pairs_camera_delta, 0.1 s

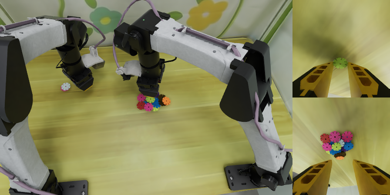R 23 -39 631, 10 47 87, 25 -86 44, 45. L -233 -51 675, -6 50 86, 74 61 -30, 31. Camera 621, 5 -44 -90

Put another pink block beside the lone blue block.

R: position x=-25 y=+4 z=+1 rotation rx=+1.0 ry=-3.8 rz=-6.0 grip=+1 | L: position x=-11 y=-13 z=-13 rotation rx=+3.0 ry=-1.1 rz=-3.6 grip=-6
